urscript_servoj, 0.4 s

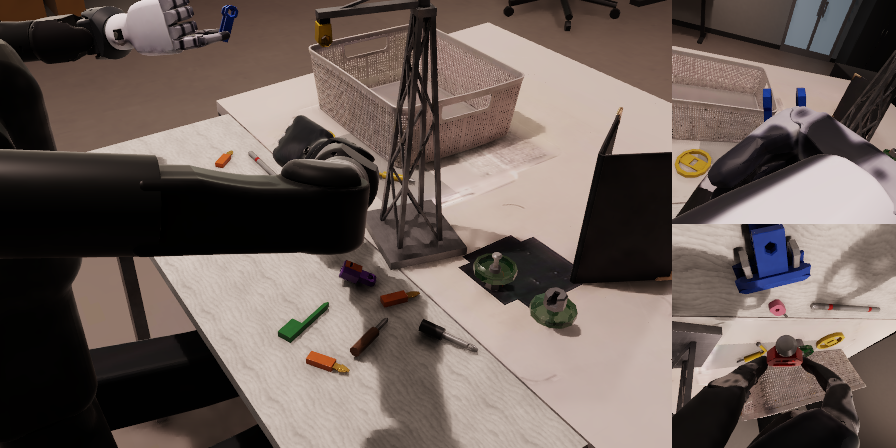R joints -75 -24 89 27 -63 -12 -33, 466 99 91, 49 47 -74, -43 86 27, 30, tips 6 92 171, 8 145 179, -12 101 122, -23 102 121, -37 101 123. L joints -22 71 -23 -25 97 4 37, 399 232 286, 93 -25 -25, -18 -94 28, 31, tips 29 107 163, 31 161 168, 30 111 106, 50 114 101, 65 118 97. Camera 47 -779 683, 39 72 -58, 88 -48 -1
servoj([-1.3112, -0.4261, 1.5470, 0.4658, -1.0922, -0.2035, -0.5844]) # right
rq_move(172) # right
set_thumb([0.006, 0.092, 0.171]) # right
set_index([0.008, 0.145, 0.179]) # right
set_middle([-0.012, 0.101, 0.122]) # right
set_ring([-0.023, 0.102, 0.121]) # right
set_little([-0.037, 0.101, 0.123]) # right
servoj([-0.3926, 1.2327, -0.3975, -0.4337, 1.6914, 0.0758, 0.6480]) # left
rq_move(173) # left
set_thumb([0.029, 0.107, 0.163]) # left
set_index([0.031, 0.161, 0.168]) # left
set_middle([0.030, 0.111, 0.106]) # left
set_ring([0.050, 0.114, 0.101]) # left
set_little([0.065, 0.118, 0.097]) # left

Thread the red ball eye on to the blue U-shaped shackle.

servoj([-1.3319, -0.5703, 1.5567, 0.2715, -0.9919, -0.1891, -0.6667]) # right
rq_move(202) # right
servoj([-0.3703, 1.2415, -0.4543, -0.4064, 1.7492, 0.0619, 0.8496]) # left
rq_move(205) # left
set_thumb([0.029, 0.106, 0.163]) # left
set_index([0.031, 0.162, 0.168]) # left
